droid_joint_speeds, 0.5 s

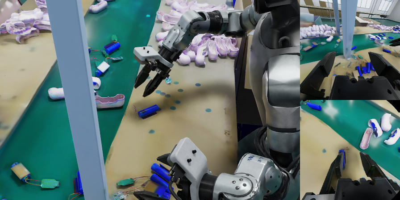R joints -41 -49 21 -16 51 61 9, 319 -110 65, 52 43 -74, 64 -77 0, 41. L joints -6 23 67 -37 -4 60 -82, 218 289 168, 90 -33 -27, -32 -94 9, 82. Camera 127 783 721, 15 -78 -60, -98 -19 0

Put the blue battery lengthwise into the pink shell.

[0.16, -0.04, 0.02, -0.17, -0.02, -0.02, 0.00, 0.48, 0.00, 0.00, 0.00, 0.00, 0.00, 0.00, 0.00, 0.00]
